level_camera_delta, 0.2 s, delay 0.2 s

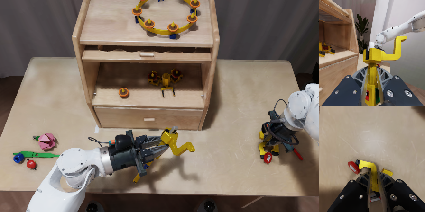R 388 835 352, -13 99 -5, -18 3 98, 13. L 15 670 278, 95 7 31, 32 -20 -92, 18. Camera 861, 0 85 52, 100 0 0

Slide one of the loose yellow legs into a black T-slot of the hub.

R470458496509499498487 L500500500500500500482
